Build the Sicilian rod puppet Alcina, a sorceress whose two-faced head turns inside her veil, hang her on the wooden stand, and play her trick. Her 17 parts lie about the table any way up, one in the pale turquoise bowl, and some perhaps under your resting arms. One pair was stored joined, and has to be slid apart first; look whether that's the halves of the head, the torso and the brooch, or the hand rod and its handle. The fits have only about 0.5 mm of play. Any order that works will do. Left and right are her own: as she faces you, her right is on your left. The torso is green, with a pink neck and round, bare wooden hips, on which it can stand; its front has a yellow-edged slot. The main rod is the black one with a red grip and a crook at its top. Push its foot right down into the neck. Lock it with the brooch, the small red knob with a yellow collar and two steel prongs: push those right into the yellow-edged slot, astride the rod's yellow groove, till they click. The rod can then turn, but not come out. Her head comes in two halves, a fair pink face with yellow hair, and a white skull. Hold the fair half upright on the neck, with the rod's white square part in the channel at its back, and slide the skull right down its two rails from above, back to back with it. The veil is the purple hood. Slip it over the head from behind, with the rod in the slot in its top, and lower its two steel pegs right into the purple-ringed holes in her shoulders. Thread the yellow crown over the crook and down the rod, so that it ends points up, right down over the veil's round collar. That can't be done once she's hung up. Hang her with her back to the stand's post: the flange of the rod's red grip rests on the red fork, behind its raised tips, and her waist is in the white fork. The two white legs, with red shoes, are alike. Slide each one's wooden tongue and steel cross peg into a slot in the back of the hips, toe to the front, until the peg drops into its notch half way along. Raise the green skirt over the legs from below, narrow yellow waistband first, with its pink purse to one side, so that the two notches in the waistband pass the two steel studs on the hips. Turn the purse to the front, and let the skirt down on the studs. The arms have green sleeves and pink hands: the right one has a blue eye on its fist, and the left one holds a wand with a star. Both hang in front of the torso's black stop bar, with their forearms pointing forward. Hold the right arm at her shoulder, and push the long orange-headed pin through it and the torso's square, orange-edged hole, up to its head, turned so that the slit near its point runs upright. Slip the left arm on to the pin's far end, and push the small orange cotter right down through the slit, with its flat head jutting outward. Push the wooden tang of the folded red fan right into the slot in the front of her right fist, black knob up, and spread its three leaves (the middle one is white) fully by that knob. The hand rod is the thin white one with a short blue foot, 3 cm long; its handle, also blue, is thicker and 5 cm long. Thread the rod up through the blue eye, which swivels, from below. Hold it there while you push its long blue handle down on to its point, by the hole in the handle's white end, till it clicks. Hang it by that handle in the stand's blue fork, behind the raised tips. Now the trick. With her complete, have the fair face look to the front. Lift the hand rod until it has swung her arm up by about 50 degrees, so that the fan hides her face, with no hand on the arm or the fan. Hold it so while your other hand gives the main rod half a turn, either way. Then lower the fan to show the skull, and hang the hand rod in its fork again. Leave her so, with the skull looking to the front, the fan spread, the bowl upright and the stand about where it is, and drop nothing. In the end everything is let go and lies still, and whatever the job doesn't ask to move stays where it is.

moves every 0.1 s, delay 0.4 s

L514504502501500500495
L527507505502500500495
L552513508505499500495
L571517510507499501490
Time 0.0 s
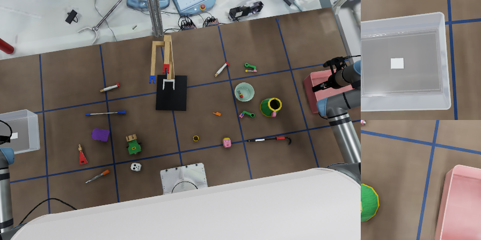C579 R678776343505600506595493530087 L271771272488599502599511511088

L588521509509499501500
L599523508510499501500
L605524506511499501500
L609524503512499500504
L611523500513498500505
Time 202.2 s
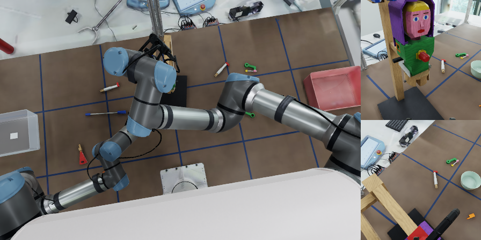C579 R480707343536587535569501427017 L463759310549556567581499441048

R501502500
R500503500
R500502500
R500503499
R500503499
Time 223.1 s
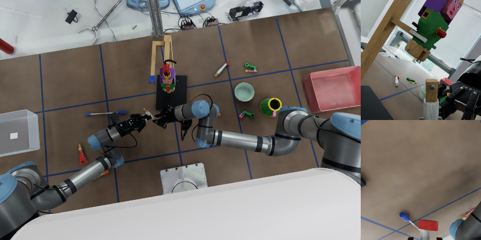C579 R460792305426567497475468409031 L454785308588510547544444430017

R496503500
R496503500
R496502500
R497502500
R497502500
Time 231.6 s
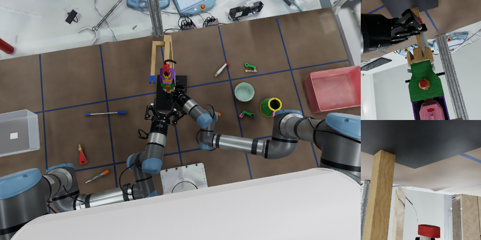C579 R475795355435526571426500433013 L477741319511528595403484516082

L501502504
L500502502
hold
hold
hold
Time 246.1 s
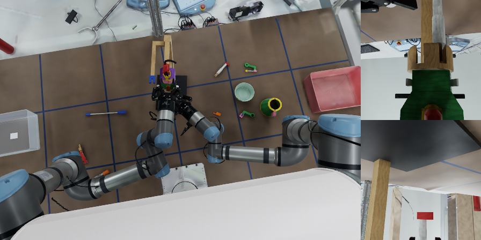C579 R482792338434526570427500432027 L479751345503527596400500503069

R498501502
R498501502
R498501502
R499501502
hold
hold
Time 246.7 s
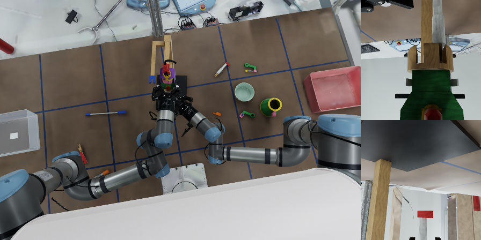C579 R483792336434526570427500432027 L479751345503527596400500503069

hold
hold
hold
L500500500500500500514
L500500500500500500513
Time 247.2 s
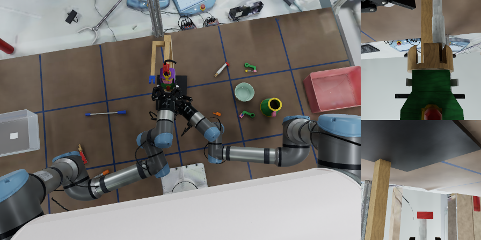C579 R483792337434526570427500432027 L479751345503527596400500503069

L500500500500500500513
L500500500500500500513
L500500500500500500513
hold
hold
hold
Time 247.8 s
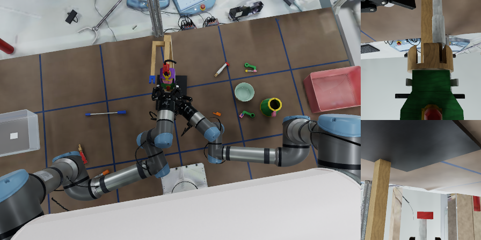C579 R483792337434526570427500432027 L480751345503527596400500503076

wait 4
L500498492
L500496484
L499492470
L499490459
L499492465
L499494474
L499497484
L500499491
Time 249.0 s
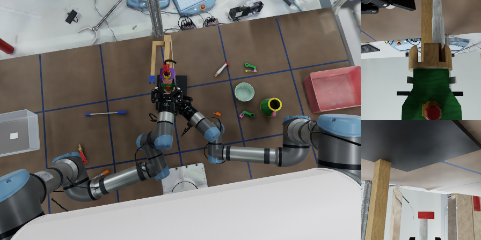C579 R483792337434526570427500432027 L479750342503526596400500503082

L500500495
L500500497
hold
hold
hold
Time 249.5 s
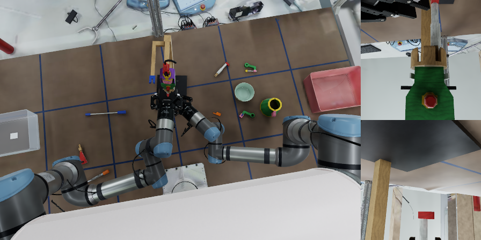C579 R483792337434526570427500432027 L479748335503526596400500503082

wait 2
R511503507500496496500
R521505515500493491500
R539507528500486481500
R554507538500480473500
R564507544501474465500
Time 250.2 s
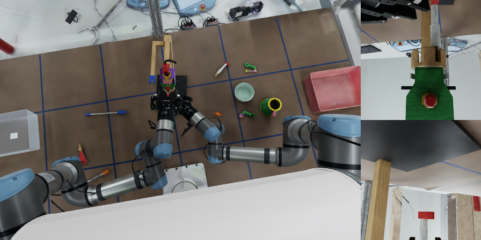C579 R483792337434526570427500432027 L479748334503527596400500503082

R571506547501470459500
R573504547501467455500
R574503546500466453500
R573502544500465453500
R571502543500465453500
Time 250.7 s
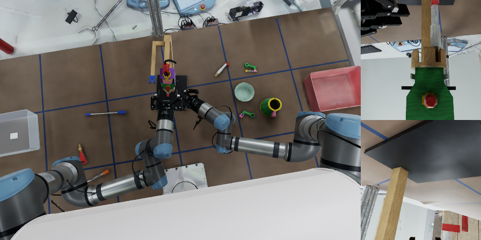C579 R494794345431541559441515421027 L479748334503527596400500504082

R569502542499465453500
R567503541499464453500
R563504540499464453500
R562506540499464453500
R560510539499464453500
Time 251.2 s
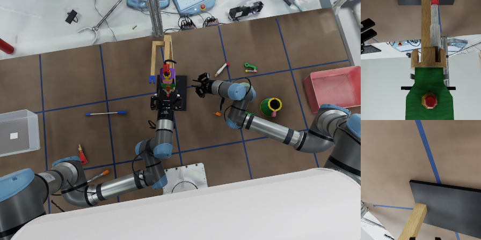C579 R515797359442573537485535407027 L479748334503527596400500503082

R560515540499464453500
R559526540499465453500
R557534540500465453500
R548542536500472461500
R540547532500478469500
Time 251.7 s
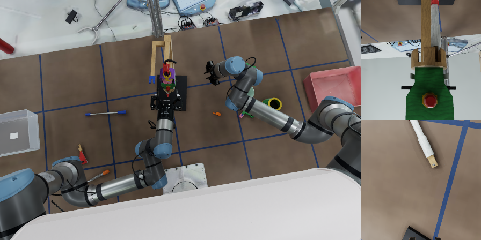C579 R534799371474594521537529412027 L479748334503527596400500503082

R526539521499486480500
R516527513499492488500
R509516507499496494500
R505509503500498497500
R503505501
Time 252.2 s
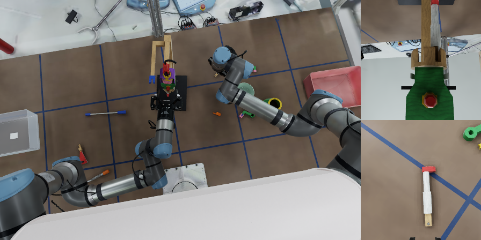C579 R549810383511598519571505429027 L479748334503527596400500503082

R501503500
hold
hold
hold
hold
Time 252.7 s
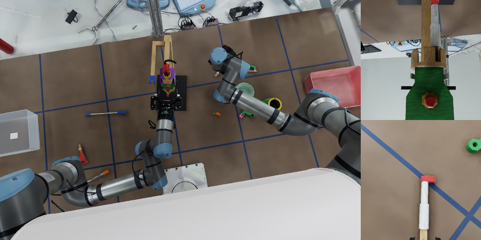C579 R553815385517597519575500433027 L479748334503527596400500503082

hold
R502505502
R504510504
R506515506
R507519507
R507521507
R506517506
R505516506
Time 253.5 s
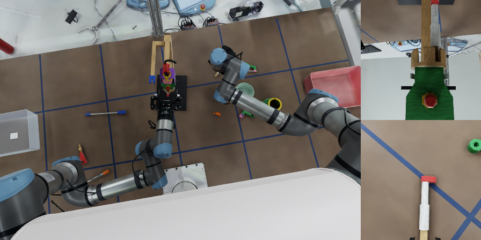C579 R553816386517597519575500434027 L479748334503527596400500503082

R505515506
R504515506
R504515506
R504514505
R503513505
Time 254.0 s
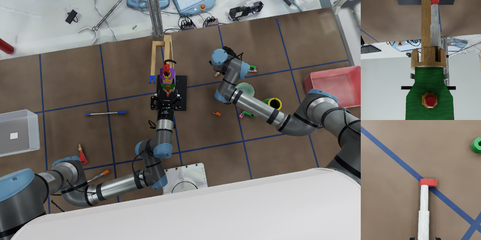C579 R555822387518597519575499433027 L479748334503527596400500503082

R503511504
R502510504
R502510503
R501509503
R501508502
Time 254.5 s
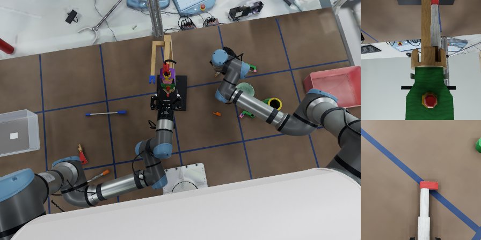C579 R556826389518597519575499433027 L479748334503527596400500503082

R501507502
R501506502
R501506502
R500505501
R500505501
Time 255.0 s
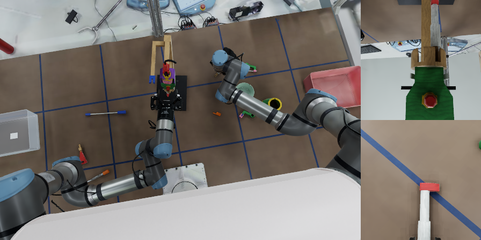C579 R557829390518597519575499433027 L479748334503527596400500503082

R500504501
R500504501
R500504501
R500504501
R500503501
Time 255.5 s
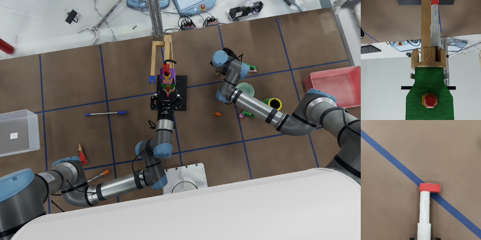C579 R557831390518597519575499433027 L479748334503527596400500503082

R500503501
R500503501
R500503501
R500503501
R500503501
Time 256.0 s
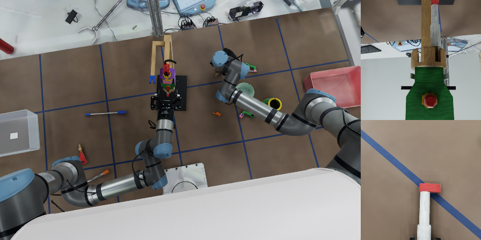C579 R558832390518597519575499433027 L479748334503527596400500503082

R499503501
R499502501
hold
hold
R499500500500500499472
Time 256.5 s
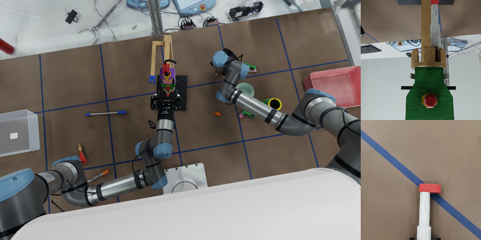C579 R558833391518597519575499433027 L479748334503527596400500503082

R500499500500500499472
R500499500500500499472
hold
R500500500500500500483
R500500500500500500483
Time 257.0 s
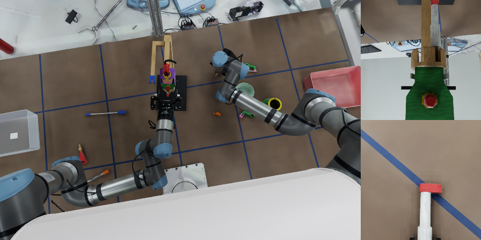C579 R558834391518597519575499433027 L479748334503527596400500503082

R500500500500500500483
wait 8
R499488501501501501490 L486497498498500500500
R497475503501502502490 L473494496497501500500
R486464501504507513490 L456484488491501500500
R476455500508512523490 L443475481486501501500
R464454489509516533490 L474473475482500501500
R455454479509519540490 L508475471480499501500
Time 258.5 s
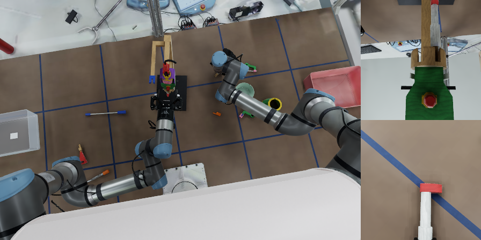C579 R558833391518596519575499433017 L479748334504527596400500504082

R449455467506521545490 L529488483482498501500
R446455458503521547490 L539501495485498500500
R442455452499520549490 L532506501489498500500
R439454448495519550490 L521506503493499500500
R438452449491517550490 L511504504496499500500
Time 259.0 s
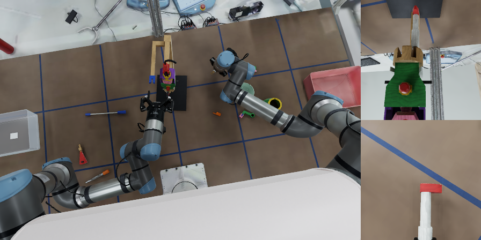C579 R549822389497597525563521425017 L470742329504540591400500504082

R436451450487515550490 L505502503
R436450453483512549490 L502501502
R436450456480509548490
R438452461476506546490
R437451465473503545490
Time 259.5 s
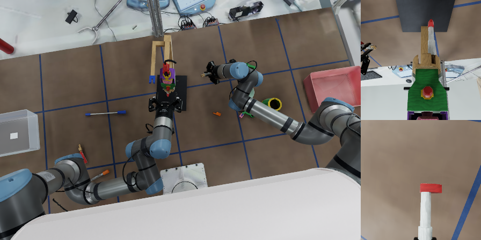C579 R531809376456585530528545415017 L479743328503550586400500503082

R438453468470500544490
R440455469468497542490
R442463471471495536490
R444471473474494531490
R448481479481495521490
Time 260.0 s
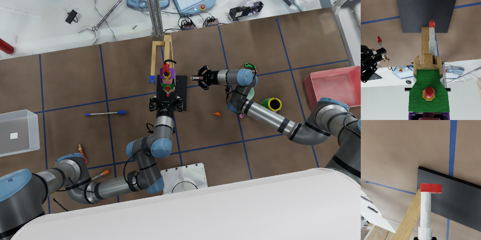C579 R511793364422559521499532405017 L479743328502551586400500503082

R451489485488496513490
R457494490493498507490
R463497494497499503490
R474499497
R484499498
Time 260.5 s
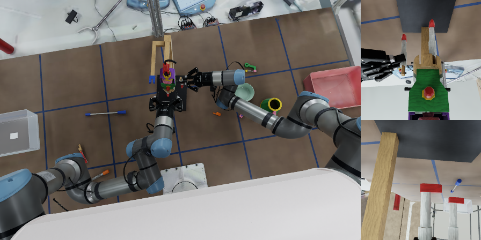C579 R493783356405530505496504400017 L479743328502551586400500503082

R491500499
R496500500
R498501500
hold
hold
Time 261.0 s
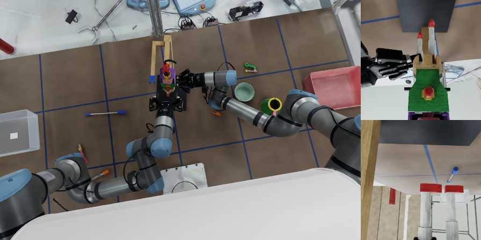C579 R483782354404526502498500400017 L479743328502551586400500503082

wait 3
L500504505
L500508509
L500512514
L499514517
L500515519
L499512515
L499512515
